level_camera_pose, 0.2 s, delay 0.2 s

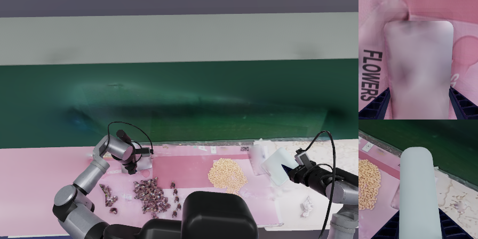R 484 1033 305, -33 70 63, 85 -7 53, 42. L -216 1220 355, 18 98 4, 20 1 -98, 76. Camera 1234, 1 89 45, 100 -1 0
R621758326467570563585493553042 L446805339518598504520501402076

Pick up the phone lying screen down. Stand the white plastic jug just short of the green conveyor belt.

R621757326467570563585493553020 L446804339517598504520501402055
